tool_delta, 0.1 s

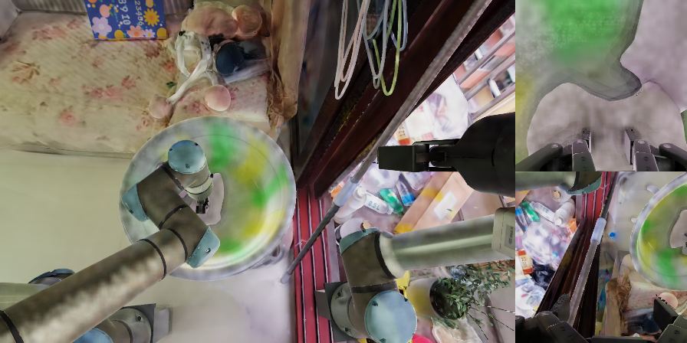R 232 308 165, -3 89 46, -100 1 -9, 88. L -127 799 242, 0 100 0, -3 0 100, 37. Camera 1174, 5 92 40, 100 -5 0

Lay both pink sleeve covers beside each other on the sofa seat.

L501500509500500500501
